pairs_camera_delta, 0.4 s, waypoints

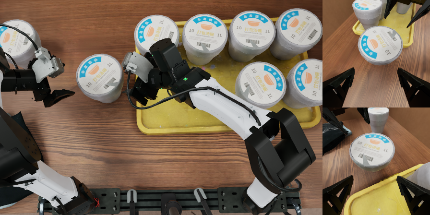R -85 -83 809, -74 -5 67, 33 -89 30, 93. L -280 -81 804, 69 -8 72, 38 89 -26, 94. Camera 897, -1 -30 -95

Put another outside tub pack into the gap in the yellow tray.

R: position x=-7 y=+5 z=+10 rotation rx=+0.2 ry=-0.1 rz=+0.5 grip=+1 | L: position x=+5 y=+5 z=+7 rotation rx=+1.0 ry=+1.2 rz=+0.1 grip=-1
